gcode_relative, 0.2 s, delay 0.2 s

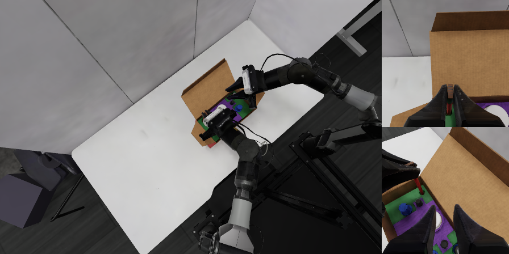R 386 -67 314, 42 65 -64, 84 -54 1, 22. L 382 42 288, 82 0 -57, 0 -100 0, 8. Camera 280 197 948, 15 -13 -98, -62 -78 1

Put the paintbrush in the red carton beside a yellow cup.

T1 G91 G1 X0.0 Y0.0 Z0.0 A0.0 B0.0 C0.0 S22.3
T2 G91 G1 X0.8 Y0.5 Z-11.6 A0.0 B0.6 C-0.2 S0.0
